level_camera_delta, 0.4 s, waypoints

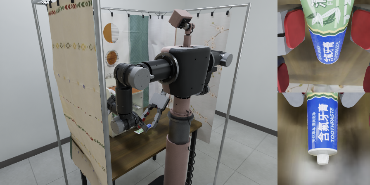R 67 712 1224, -49 75 -44, -67 0 74, 106. L 40 747 1199, 47 79 39, -65 1 76, 37. Camera 805, 0 34 94, 100 0 0

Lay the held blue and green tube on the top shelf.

R498528500499497501500 L500500500500500500499
